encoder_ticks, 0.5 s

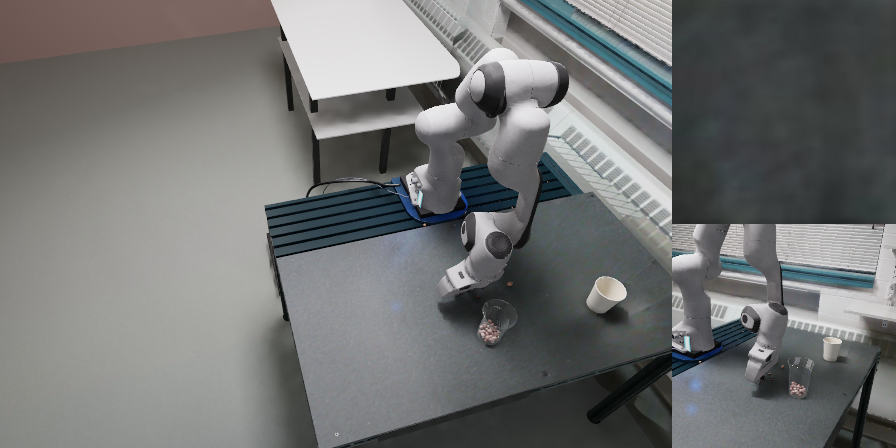R joints 3 27 -10 -150 9 167 25, 364 -71 13, -17 -2 -98, 9 -100 1, 24. Camera 973 -642 1151, -64 17 -75, 26 96 0
2081,2350,1937,337,2149,3943,2330,24

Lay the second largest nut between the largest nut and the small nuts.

2130,2188,1831,242,2107,3771,2458,25
